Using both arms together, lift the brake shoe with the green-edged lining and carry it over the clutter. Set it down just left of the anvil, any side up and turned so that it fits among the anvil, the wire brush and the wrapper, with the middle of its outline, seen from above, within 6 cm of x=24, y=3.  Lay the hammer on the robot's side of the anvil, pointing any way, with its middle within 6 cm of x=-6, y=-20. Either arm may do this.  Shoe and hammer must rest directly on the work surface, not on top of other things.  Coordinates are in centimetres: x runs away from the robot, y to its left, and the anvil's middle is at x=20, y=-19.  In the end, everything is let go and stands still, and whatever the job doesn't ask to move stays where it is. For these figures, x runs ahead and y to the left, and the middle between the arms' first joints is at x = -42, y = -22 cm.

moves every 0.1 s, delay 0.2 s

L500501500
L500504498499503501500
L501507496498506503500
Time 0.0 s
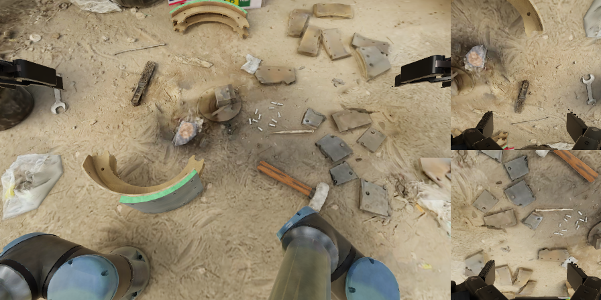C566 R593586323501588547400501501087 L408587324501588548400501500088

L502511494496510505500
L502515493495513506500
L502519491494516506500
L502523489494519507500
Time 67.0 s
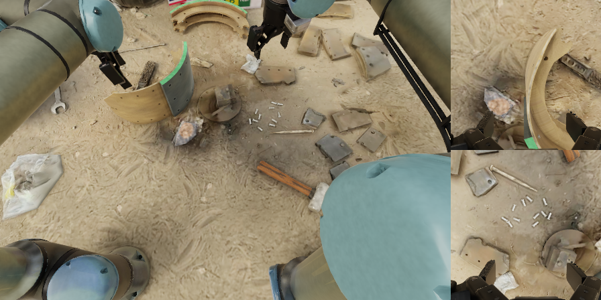C566 R535620377502600508413506451086 L428626363516599505465501594087

R549530419497486499500
R541535418497486499500
R534539420497486500500
R526542422498487500500
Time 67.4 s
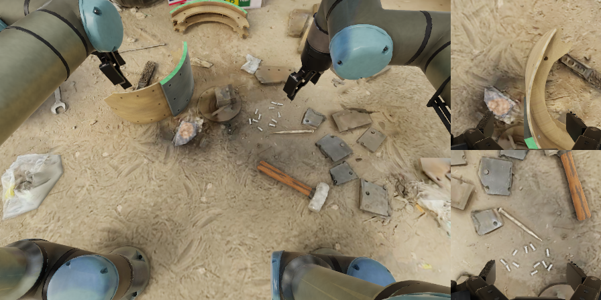C566 R555630348502600505423505436086 L428626363516599505465501594087

R520544427498488500500
R513545432499489500500
R509544438499490501500
R505543445499490501500
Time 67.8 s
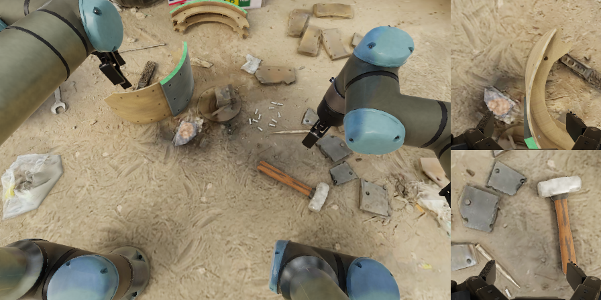C566 R564645320502600502434503425086 L428626363516599505465501594087

R503539453499491501500
R500535461499493500500
R499528469499495500500
R499521478499496500500
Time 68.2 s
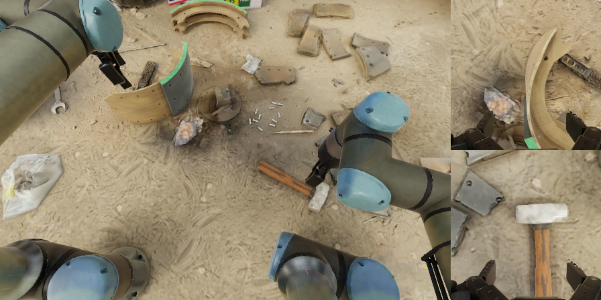C566 R566660300500600501444501417086 L428626363516599505465501594087

R500513487
R500506495
R500501499
R500500500
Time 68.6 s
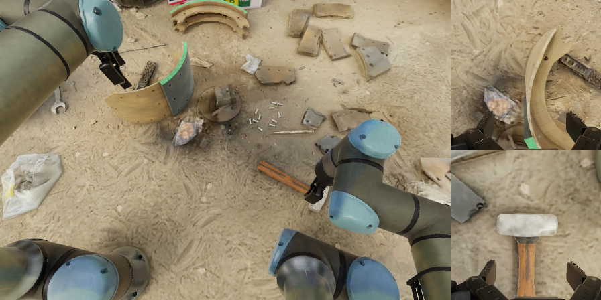C566 R566667293500600500448500415086 L428626363516599505465501594087

hold
hold
R500506500500500500481
R501512501500500500481
R501516501500500500483
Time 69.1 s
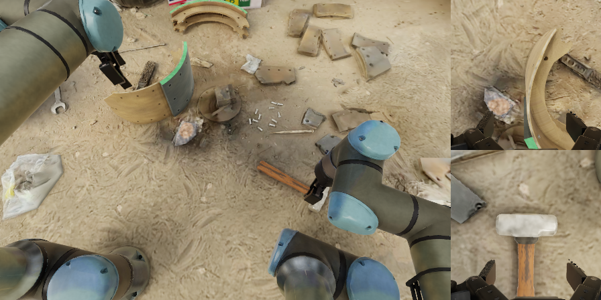C566 R566668293500600500448500415085 L428626363516599505465501594087

R501516501
R501516501
R501517501
R501513501
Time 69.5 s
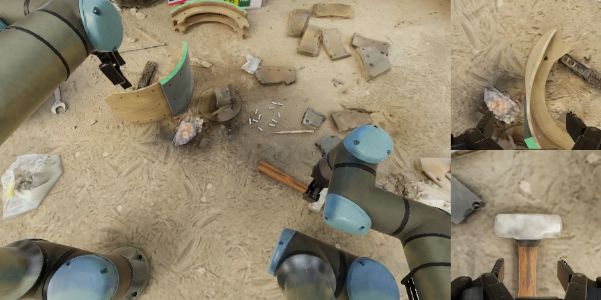C566 R566673293500600500448500415067 L428626363516599505465501594087

R500511500500500500495
R500510500500500500495
R500511500500500500491
R500511500
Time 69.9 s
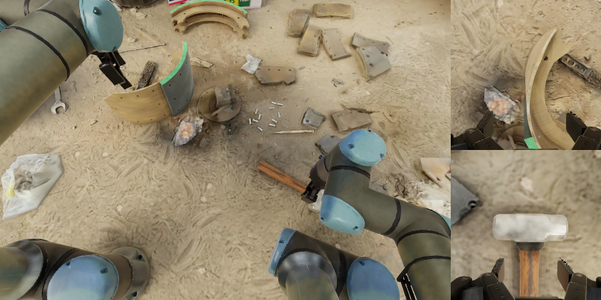C566 R566678293500600500448500415065 L428626363516599505465501594087

R500510500500500500492
R500510500
R500509500500500500492
R500509500
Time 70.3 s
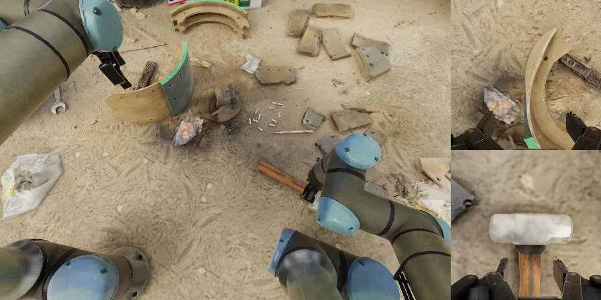C566 R567681293500600500447500415056 L428626363516599505465501594087

R500508499500500500492
R500508500500500500495
R500505500500500500490
R500502500500500501495
